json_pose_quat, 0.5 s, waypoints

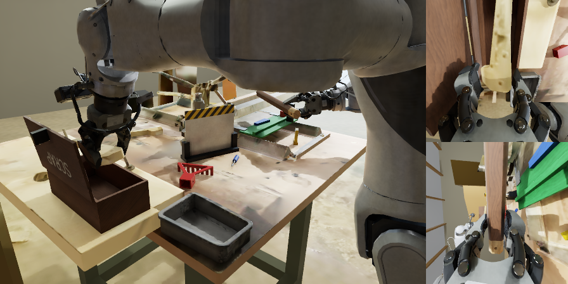R 380 -136 141, 75 64 -17, -6 -20 -98, 32. L 395 516 171, 33 2 -95, 4 -100 -1, 56. Camera -155 789 427, 64 -67 -37, -73 -69 0
{"right": {"position": [0.380, -0.136, 0.141], "rotation": [0.567, -0.712, 0.284, -0.302], "gripper": 0.032}, "left": {"position": [0.395, 0.516, 0.171], "rotation": [0.007, -0.986, -0.017, -0.165], "gripper": 0.056}}

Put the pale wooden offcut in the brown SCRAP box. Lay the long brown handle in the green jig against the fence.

{"right": {"position": [0.382, -0.109, 0.135], "rotation": [0.589, -0.642, 0.345, -0.349], "gripper": 0.000}, "left": {"gripper": 0.015}}
